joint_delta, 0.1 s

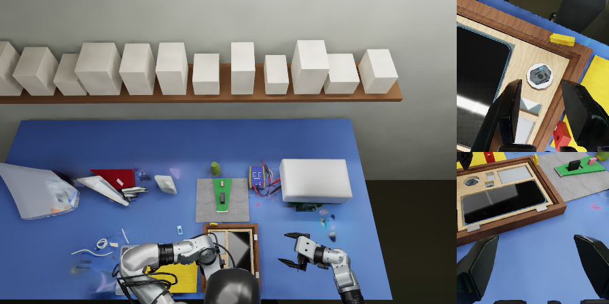R joints -4 -64 -1 -11 38 5 64, 226 -156 94, 26 82 -50, 95 -31 -1, 75. L joints -91 66 -87 -35 -12 7 -73, 144 73 66, -31 -13 -94, -39 92 0, 37. Camera 49 15 1095, 46 2 -89, 4 -100 -1

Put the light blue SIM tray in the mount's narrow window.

R500500500500500500500501 L489516510522490463476499
